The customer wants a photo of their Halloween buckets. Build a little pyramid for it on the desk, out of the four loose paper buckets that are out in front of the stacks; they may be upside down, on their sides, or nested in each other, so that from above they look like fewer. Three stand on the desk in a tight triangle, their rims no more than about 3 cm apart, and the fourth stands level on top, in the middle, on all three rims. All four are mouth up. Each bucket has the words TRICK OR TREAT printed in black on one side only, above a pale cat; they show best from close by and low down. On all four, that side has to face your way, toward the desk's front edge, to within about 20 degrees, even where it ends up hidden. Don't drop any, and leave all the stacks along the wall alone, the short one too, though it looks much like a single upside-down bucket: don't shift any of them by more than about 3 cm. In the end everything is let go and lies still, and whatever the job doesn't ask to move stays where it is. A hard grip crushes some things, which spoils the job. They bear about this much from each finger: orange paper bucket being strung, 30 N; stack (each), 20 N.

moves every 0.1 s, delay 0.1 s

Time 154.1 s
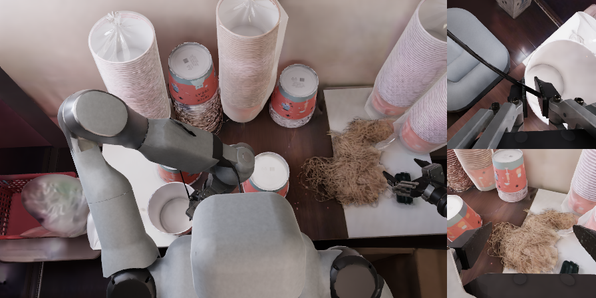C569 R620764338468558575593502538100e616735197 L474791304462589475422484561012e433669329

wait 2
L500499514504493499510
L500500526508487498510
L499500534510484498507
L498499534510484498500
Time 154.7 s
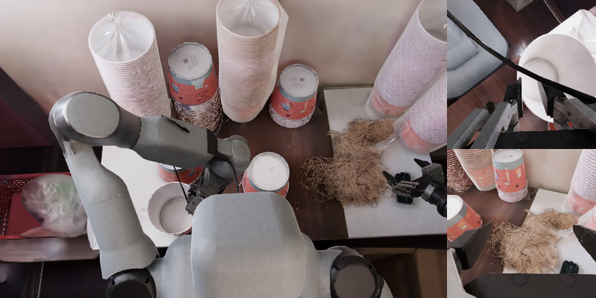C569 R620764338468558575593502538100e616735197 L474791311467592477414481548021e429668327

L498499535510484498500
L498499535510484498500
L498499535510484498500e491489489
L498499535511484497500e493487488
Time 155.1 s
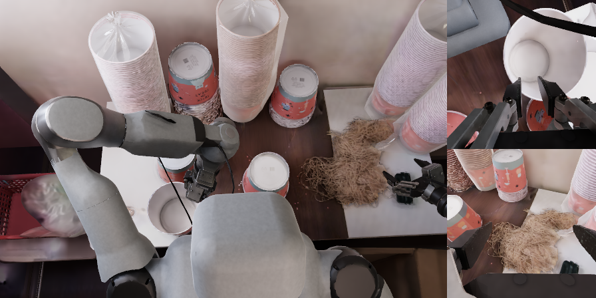C569 R620764338468558575593502538100e616735197 L474791326476596485405479521021e423665323

L496498536511484498500
L495498535510484498500
L497498535510484497500
L497498535510484497500
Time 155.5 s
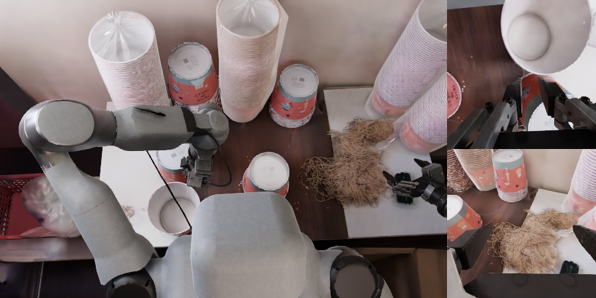C569 R620764338468558575593502538100e616735197 L473790339482598494402481497021e420663320

L496498535510484497500
L496499535510484497500
L496499535510484497500
L496498535510484497500
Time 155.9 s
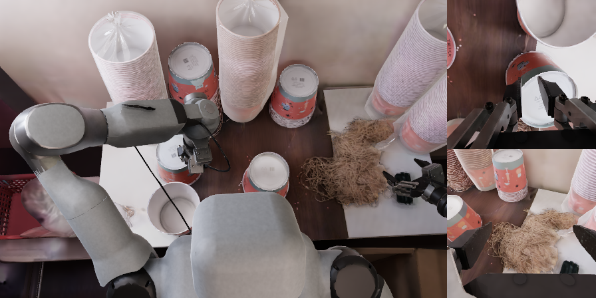C569 R620764338468558575593502538100e616735197 L472789351486599503404487475021e417663319

L496498522506490499500e501497498
L497499519504492499500e502497499
L497499521506491498500
L496499522506490498500
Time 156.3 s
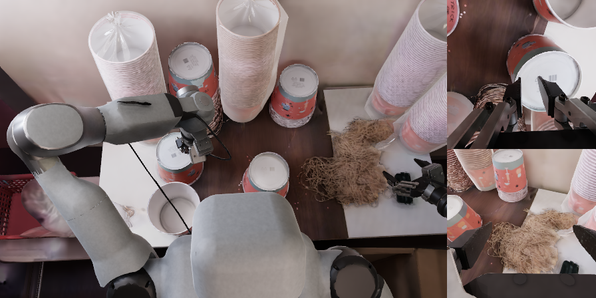C569 R620764338468558575593502538100e616735197 L471789361488599511409493459021e416663318

L497500512503494499500
L498500511503495499500
L498500511503495499500
L498500511503495499500
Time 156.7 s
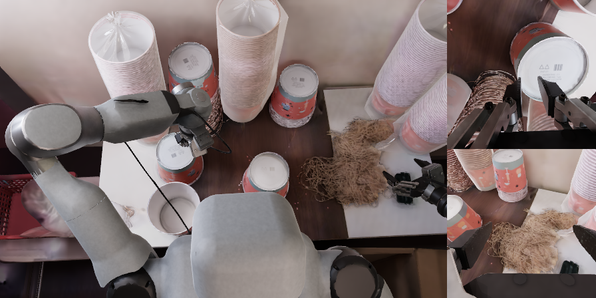C569 R620764338468558575593502538100e616735197 L471788366489598514412497453021e415663318

L498500509503496499500
L498501508502496500500
L498501508502496500500
L498500509502496500500
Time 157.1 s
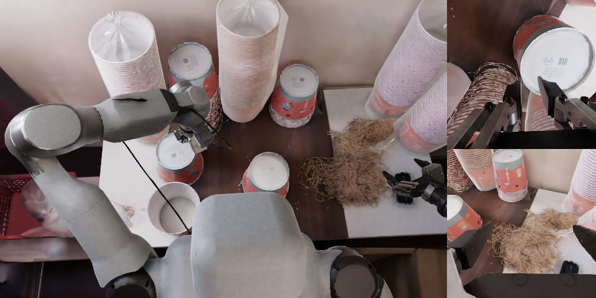C569 R620764338468558575593502538100e616735197 L471788368488598517414499448021e415664318

L499500507502497499500
L499501504
L499501501
hold
